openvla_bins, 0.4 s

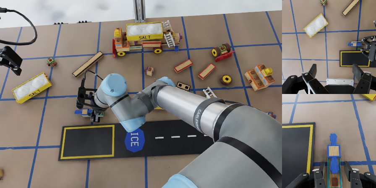R -220 81 829, -44 36 82, -1 -92 40, 48. L -411 -64 545, -5 47 88, 100 3 5, 87. Camera 807, -6 -39 -92

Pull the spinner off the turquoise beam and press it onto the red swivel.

129 130 130 128 128 128 139 128 128 128 128 128 128 254
